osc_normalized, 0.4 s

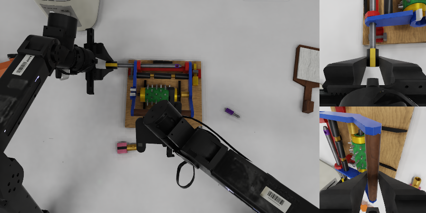R 302 -4 105, 49 25 -84, -86 1 -51, 19. L 448 149 74, 23 -50 -84, -97 -1 -26, 22. Camera 160 5 759, 24 0 -97, 2 -100 0

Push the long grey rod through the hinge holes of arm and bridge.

[0.000, 0.000, 0.000, 0.000, 0.000, 0.000, 1.00, -0.002, -0.055, -0.002, 0.000, 0.000, 0.000, 1.00]
